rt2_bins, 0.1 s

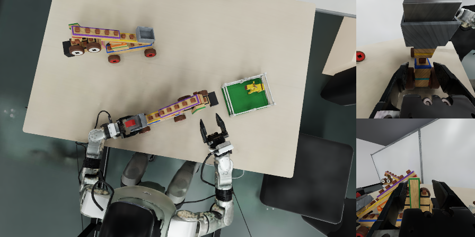R 340 -140 231, 78 54 32, 59 -80 -8, 51. L 267 115 72, 53 -85 0, -85 -53 -1, 52. Camera 268 -50 935, 7 1 -100, 25 -97 0

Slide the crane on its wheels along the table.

0 128 128 128 128 128 128 94 129 126 128 128 128 128 94
